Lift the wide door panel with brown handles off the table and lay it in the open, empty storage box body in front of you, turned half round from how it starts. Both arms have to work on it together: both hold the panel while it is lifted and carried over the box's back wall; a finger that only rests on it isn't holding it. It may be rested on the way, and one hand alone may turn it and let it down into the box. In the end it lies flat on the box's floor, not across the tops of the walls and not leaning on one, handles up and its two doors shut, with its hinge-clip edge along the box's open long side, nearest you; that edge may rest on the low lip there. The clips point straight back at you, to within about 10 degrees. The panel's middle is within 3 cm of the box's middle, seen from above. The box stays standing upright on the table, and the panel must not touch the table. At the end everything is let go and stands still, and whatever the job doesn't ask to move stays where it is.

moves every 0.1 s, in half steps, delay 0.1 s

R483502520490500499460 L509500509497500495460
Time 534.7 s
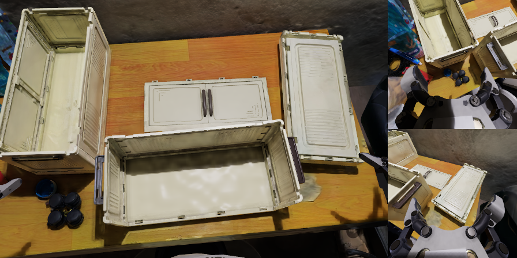C569 R616665305455528585588499547126e601690200 L394664284525561575596496472126e405664175

R464504537483498495460 L519498519493500491460
R438500559475496492460e567466522 L532498531490502488460e455452503
R428502572469496491478e592448534 L537498538488502486474e445438504
R418508575465494489490 L537506536484502485486
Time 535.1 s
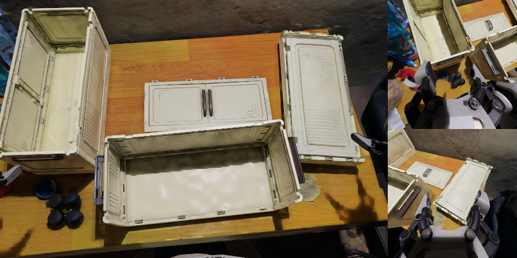C569 R609666314456541580589505546080e609686205 L399662289529562572595488472079e400660176

R420508575465494491500 L539504536486502484495
R422506577465494491500e595398591 L538500540486502484500e457446530
R426506578465494489500e592374601 L538498540486502484500e455438532
R432512575464496486500 L535502538486502486500
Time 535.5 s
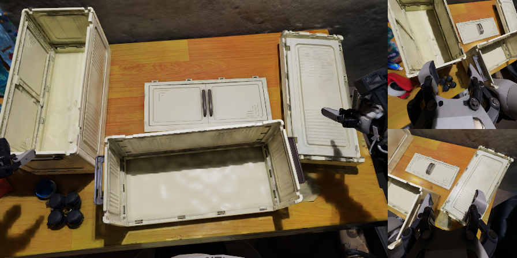C569 R592667329456562565587512547075e625671221 L407662297538565566592473473070e391650182

R432508577465496489500 L537502538486500484500
R426500576465496491500e453452649 L538500540486500484500
R417494578467496493500e429454649 L538500540486502484500
R417492566467498491500 L536500540486502486500
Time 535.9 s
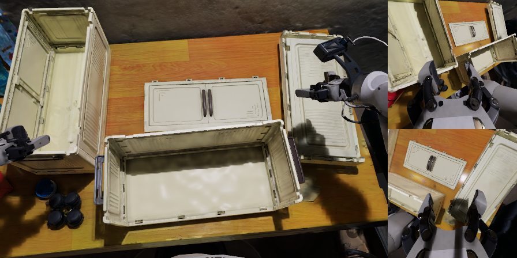C569 R578671344460579546587518545075e625656246 L415662305547566559588459475070e385641190

R415494552467498493500 L534500540486500486500e482452552
R415496530465498493500 L534498540488500484500e494478556
R417500516465500491500 L534500540486500486500
R415500501467500489500 L538498542486502484500
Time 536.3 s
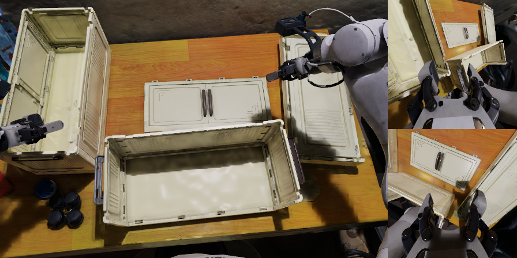C569 R557671352462590520587528540075e610638269 L423662313555566551582446481070e383636203

R412502491467500489500 L542494545489502482500
R411504487465502489500 L540494544489500482500
R411506487466502487500 L540494542489500482500
R414520495474506484500 L540494542489500482500
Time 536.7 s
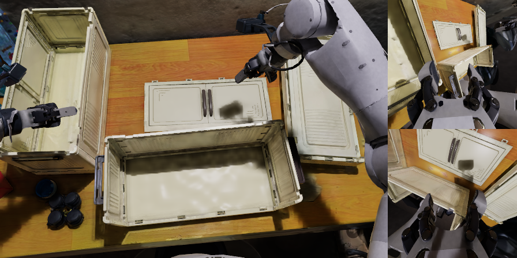C569 R536672348465594494588535533075e591622278 L431661321564562545574435485070e387641216

R420536504483510481500 L540494542489500482500e520504558
R437568513498516484500 L540494542488502484500e520496556
R463588529517522478500 L538496542486502484500
R478596525522520485500 L540496541487500482500
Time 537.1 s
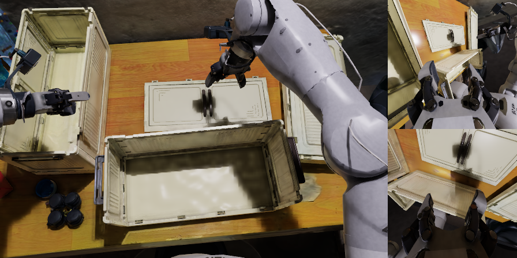C569 R522681350474596494593527523075e571617281 L438661328571558540567426490070e391643226

R477596517524516487500 L540496542487500482500
R485594518526516488500 L540496541486500484500
R483594518526516490500 L540496541489500482500e527486551
R482584513522514491500 L535496536490500484500e522480544
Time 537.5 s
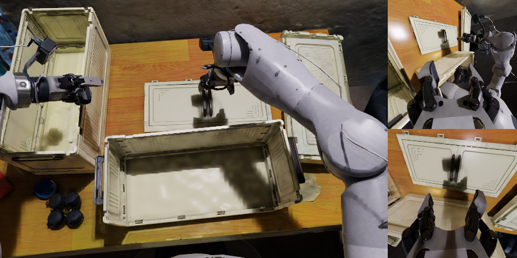C569 R519699356484597517598514514075e572622282 L446660336578552535557418497070e398644237

R486572510519512493500 L525502532489500490500
R485552506515508494500 L523498524491502491500
R488542502509506495500 L517496519495500491500
R492522501 L508498511
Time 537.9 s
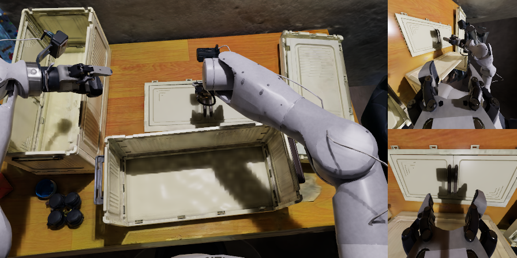C569 R516712359491595531599508507075e571630282 L451660342582548531550413502070e402642243

R498508500 L503498505e497490504
Le496488501
hold
hold
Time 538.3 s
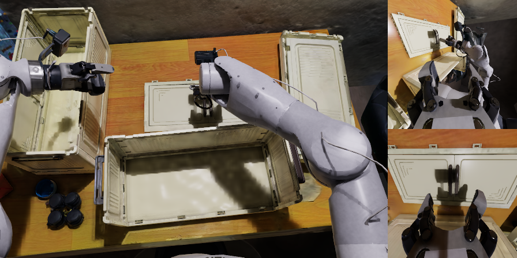C569 R516714358491595531600507506075e569631281 L452659343583547531549413503070e402641244

hold
hold
R499520506
R499542510502502500500
R497566506
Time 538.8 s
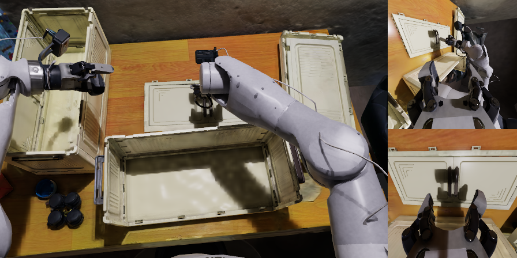C569 R516717360492594533600507505075e567634281 L452659343583547531549413503070e402641244

R495576505500502500500
R495560503
R496542499
R498524502
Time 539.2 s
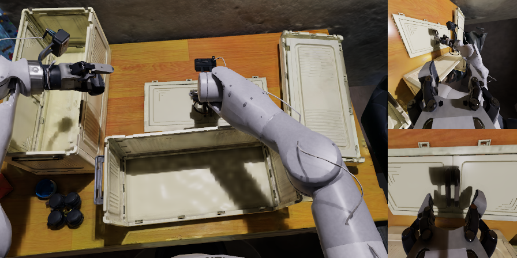C569 R515728361492594533600507505075e561641279 L452659343583547531549413503070e402640244

R498518500
R498508498500500500460
R498504498498500500460
R498502498498500500460
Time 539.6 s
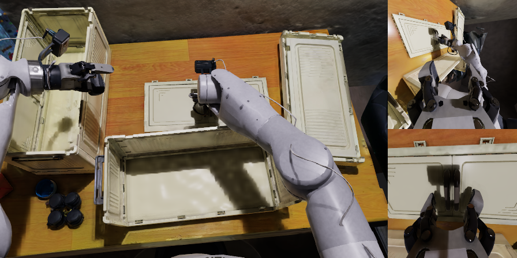C569 R515730361492594533600507504044e559643278 L452659343583547531549413503070e402640244

R498502500500500500460
R496502497500498500460
R498502498500498500460
R498502498500498500460
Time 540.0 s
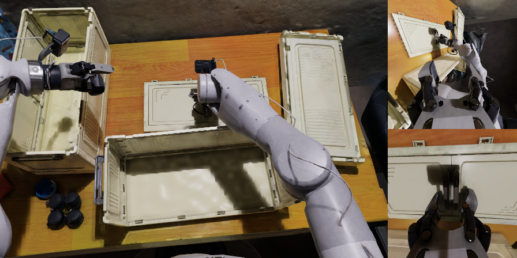C569 R515730362492594533600507504041e558644278 L452659343583547531549413503070e402640244

R498502498
hold
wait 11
R500490500499500506490 L508508503
R502480502500500510490 L515516506
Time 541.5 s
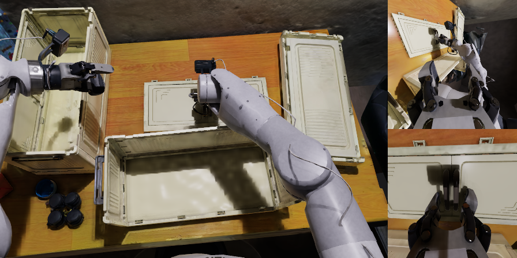C569 R515730361492594533600507505041e560643278 L452659343583547531549413503070e402641244

R505464505500502516490 L527528508
R507452507501502520490 L533536511500500500500
R511440508500502526490 L535538511500498498500
R513436506500500528490 L535538509e510510503
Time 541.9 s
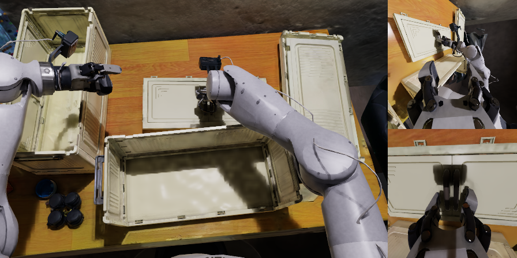C569 R517723361479592532598521504041e573640280 L457665346582546533548412502070e405643246

R519434507499500530490 L535538509500500498500e509508505
R519436507501502531490 L535538511502500500500
R523440510502502529490 L535536511502498498500
R523444508500500528490 L535538509
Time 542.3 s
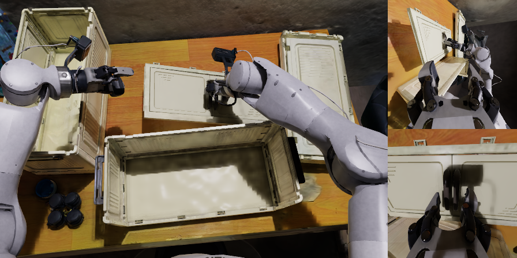C569 R520714361463587531592538504041e586638279 L462671348582545535547412502070e407644247

R523452508500502524490 L531536507
R523458508501502520490 L529528508500500500500
R516468504500500516490 L521522507
R512476504500502512490 L518518503500500498500
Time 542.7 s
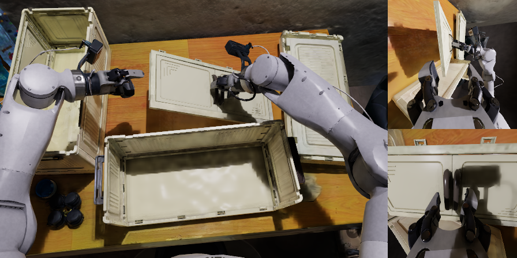C569 R525706362448580530585553504040e596637277 L468677350582544536547412501070e410647248

R505486505501502506490 L510510501
R503492505 L504506499
R501494504
R501494504
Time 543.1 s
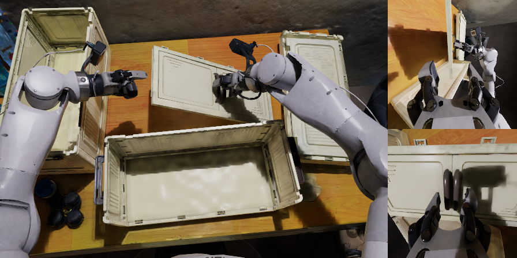C569 R526704362447579531583555504040e597637276 L469678350583544536546411502070e411648248

R501494504
R501494504
R501496504
R502498502
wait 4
L517508511502498502500
L533514521
L554526528502500500500
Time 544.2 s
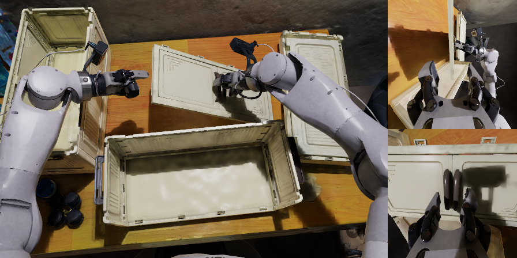C569 R526704362446579531583555504040e598637276 L471679352582544537547412501070e413648249

L562532534
L549528524
L528516514
L507506507502498502460
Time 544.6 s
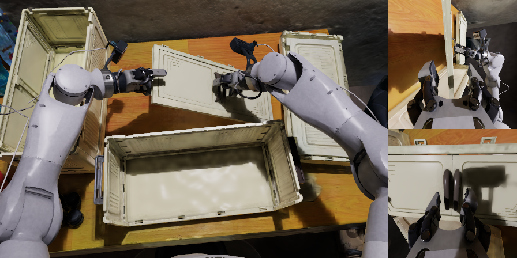C569 R526704362446579531583555504040e598637276 L482684356582543537547411500070e421649254

L502502502502500502460
L500500500500500500460
L496502501500500500462
L498500502500500500473
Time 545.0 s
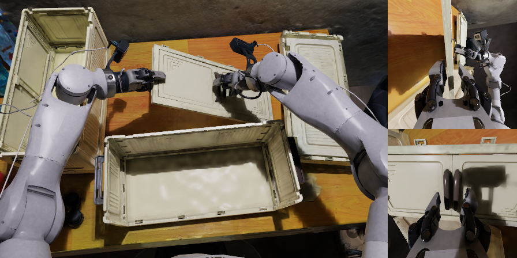C569 R526704362446578531583556504040e598637276 L482685357582544537547412500012e422649255

L502498500500500500489
L502498500500500500489
L502498500500500500489
R498484500501500496490 L496486499501500496490
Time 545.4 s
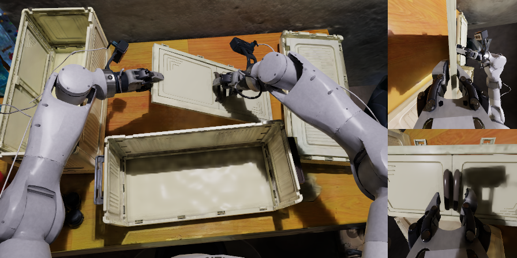C569 R526704362446578531583556504040e597637276 L482685357582544537547412500012e421649255

R496468499499500492490 L492474499499500492490
R490432502500498486490 L484454500500498486490
R487410504503498482490 L478440501501498482490
R485396504503498480490 L474432500501498480490
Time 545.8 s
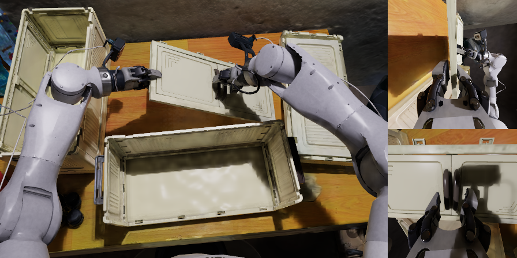C569 R525696362452583530587549503040e596632277 L480679357584538537541409500012e420649254

R484398502503498480490 L474434500501498480490
R483398504503498480490 L476436500501498480490
R484400502503498480490 L478438501499498480490
R484400502503498480490 L478438499501498480490
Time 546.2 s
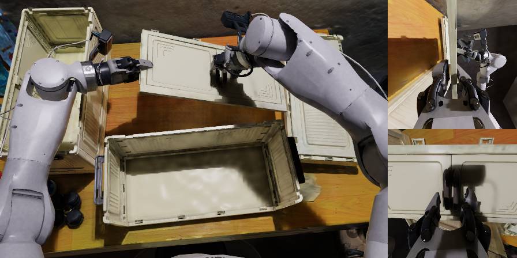C569 R523674362466589530594534504040e590619279 L476665356589524538526403501012e417648252

R482400499503498480490 L478438497501498480490e495508491
R479424464502496484490 L478454460500496484490e468534455
R476448430502496488490 L477472426500496488490
R475480401499494492490 L478494393501498494490
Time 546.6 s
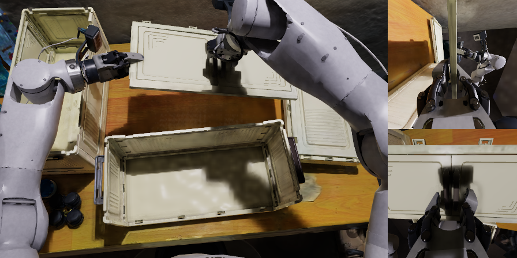C569 R520660357476592531597524505040e586609279 L472655352591515540516401501012e413651247

R476494393501494496490 L479504386
R476502389501494496490 L481508382500498498490
R478500390500494498490 L481508382
R478500390502494498490 L481508382e461514381
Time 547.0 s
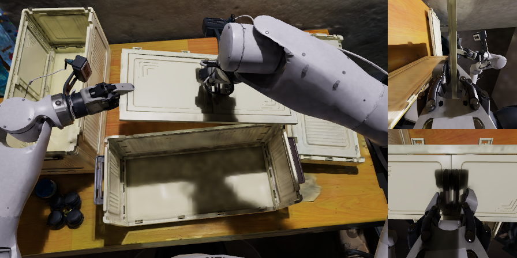C569 R514660334477593529597522507040e594602274 L466656327590512542513401500012e399658222

R485500388503494494490e500384447 L486508381500500498490e470506380
R487500389505494493490e490400448 L486510379498498498490
R484500390505494493490 L486510381
R484500405503494494490 L488510395500498500490
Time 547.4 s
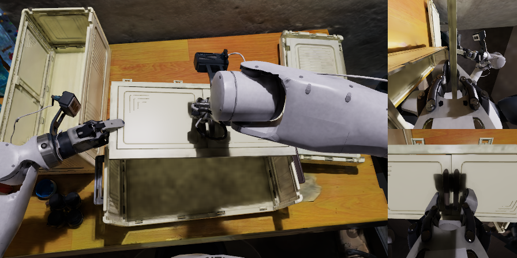C569 R511660315479593530598520508041e595587266 L464657307590511543512401500012e393657202

R484500417501494496490e484456469 L487510409
R487500437e484460473 L490508432
R488498456 L491506450
R493498477 L496504473e507500469
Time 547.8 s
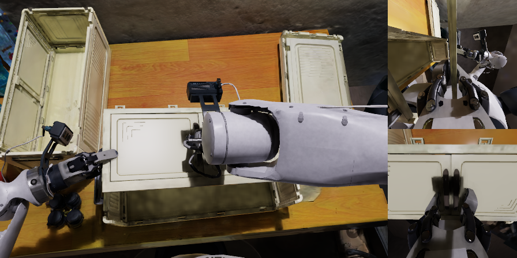C569 R509661299480594529598518510041e593579261 L461658290589510544512401500012e391651185

R495498491e495490493 L498502490e506506487
R496496499e495490493
R498498500
R498498500
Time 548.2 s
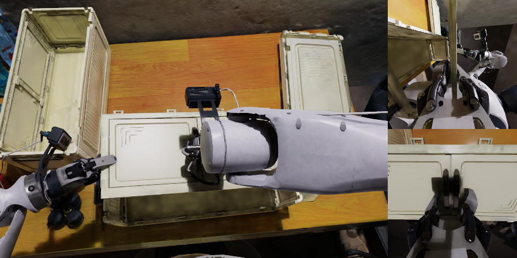C569 R508661298480593530598517511041e592578260 L461658289589511544512401500012e392652183

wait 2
L500502500498498500539
L500502500498498500539
L500500500500500500531
L498500502500500500512
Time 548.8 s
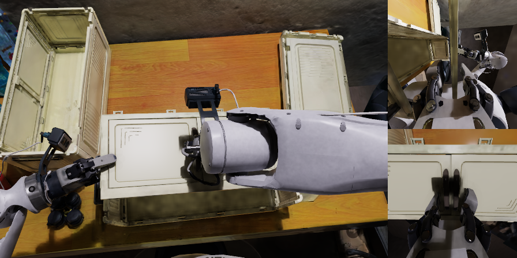C569 R508661297480593529598518511041e592577260 L461658289589511544512401501043e392652182

hold
hold
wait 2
L476498486
L451494474
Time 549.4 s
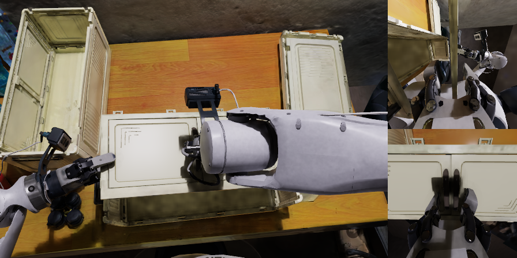C569 R508661297480593530598518511041e591576259 L460658288589510544511401501050e392651180

Re483472477 L424492466
Re476464470 L409490460
R507500509505492495490 L405490459
R505502507503484494490 L409490462
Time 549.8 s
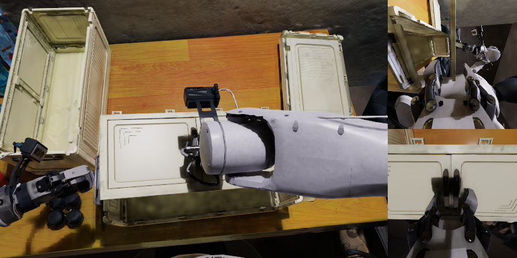C569 R508660298480593530598517513041e589573257 L446656280590511543511401501050e393648174

R504504511503468492490e482472473 L426492469
R506502515505454491490e482470471 L439492477
R515500520508452487490 L460494484
R515500519508452489490 L473496490e491474491
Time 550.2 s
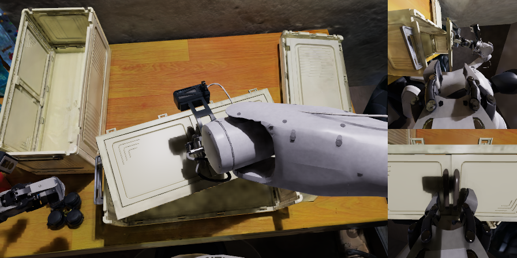C569 R508661300477593528592510539041e588571254 L433654274589511544512401501050e394647170

R514500516505450491490 L489498494e489470492
R516500515503450492490 L494504497
R519500519503452494490e523512506
R521502521503452494490e527518510
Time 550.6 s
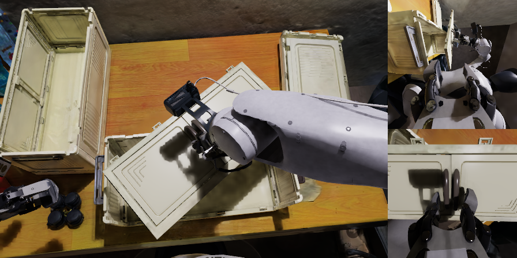C569 R509660304473593524571502570041e589571254 L431654273589511544512401501050e393643168

R520504517503450496490 Le490478499
R522504515503448494490 Le488472500
R525506512501450494490
R523506506501450494490
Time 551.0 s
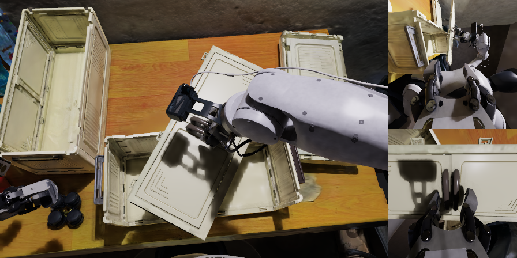C569 R511661308467593517540497592041e595575256 L430654273589511544512401501050e392641168

R524504500503450494490e525524512
R523504495503448496490e528528512
R519502493502448498490 Le490476500
R521502493503448496490 Le490472500
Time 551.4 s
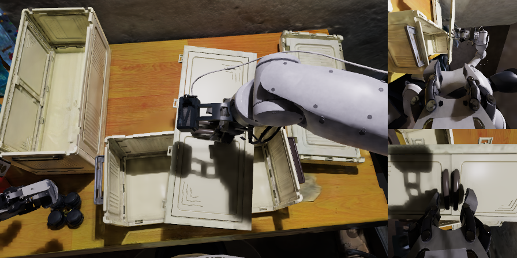C569 R515661308465593508504493600041e599580259 L430654273589511544512401501050e392640168

R521502493503448494490
R520502491503448494490
R518502491503448494490e515540520
R515502492503448494490e513544524
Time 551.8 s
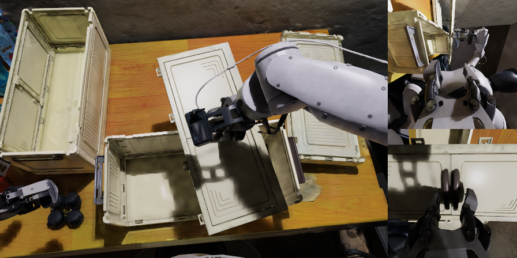C569 R518662308466594498462488592041e600584262 L430654273589511544512401501050e390637168

R517496493503450494490
R504500488499468496490 Le491478503
R528498490502460486490e354366435 Le491478503
R542498488503448480490e380406449
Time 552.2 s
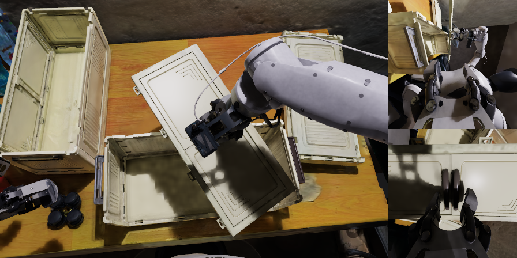C569 R514662306464593492443485581041e595581262 L430654273589511544512401501050e390636168

R538496475503440478490e414446469
R528498460501436478490e445476488
R517500456499440482490e466492499
R498506461498450488490
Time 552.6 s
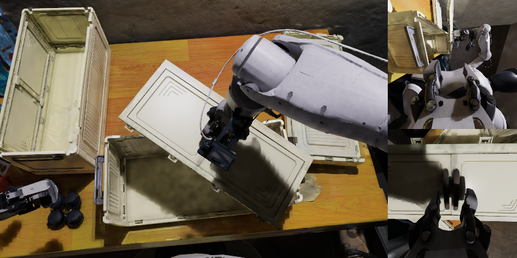C569 R516663299479596481412489545041e581573259 L430654273589511544512401501050e389634169

R489510464498454488490 Le493482503
R480516461496454487490 Le493480503
R471520461496454487490e414494495
R471520467496462487490e406494490
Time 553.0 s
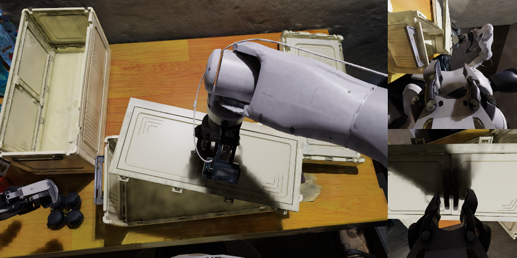C569 R512665291490596474401493514041e574575261 L430654273589511544512401501050e389633169

R479518477498470484490
R486512488498480488490
R488510488497486491490
R498504500501496494490
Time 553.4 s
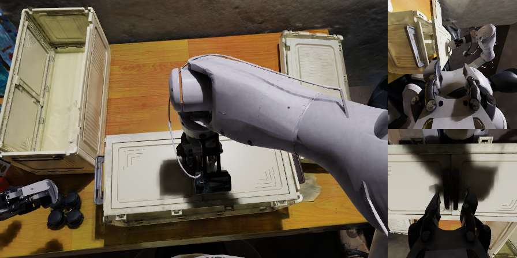C569 R506669285502595468401498490041e561575261 L430654273589511544512401501050e389632169

R505500505503502494490
R509498509505506495490
R509498509505506495490
R509498507503506494490
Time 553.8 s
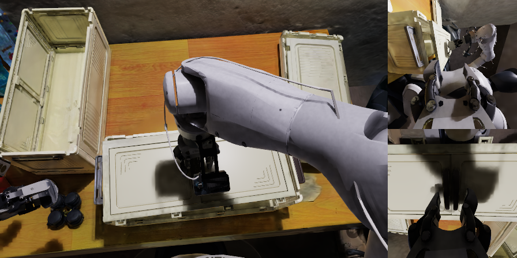C569 R505669284503595468401498486041e559576261 L430654273589511544512401501050e389632169

R509498505503506494490
R507498507503506496490
R503498505
hold
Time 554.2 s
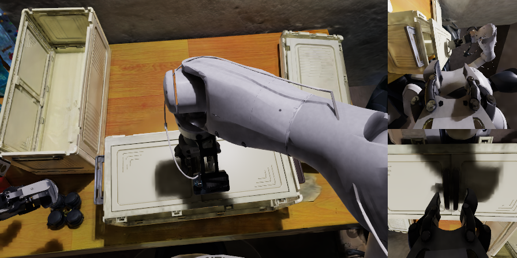C569 R506669285504595469401500489041e559576261 L430654273589511544512401501050e389632169

hold
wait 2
R502514498500500498490
R503528496501500496490
R503568494503500496490
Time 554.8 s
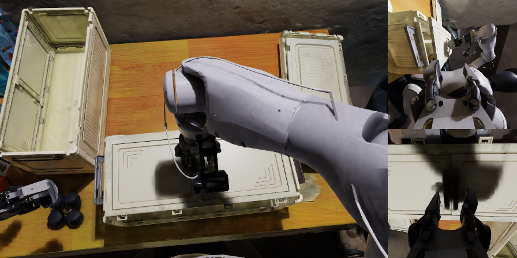C569 R506670286504595470401501489041e558576261 L430654273589511544512401501050e389632169

R503600494
R506614489500500498490
R503614490502500500490
R501614490502498500490
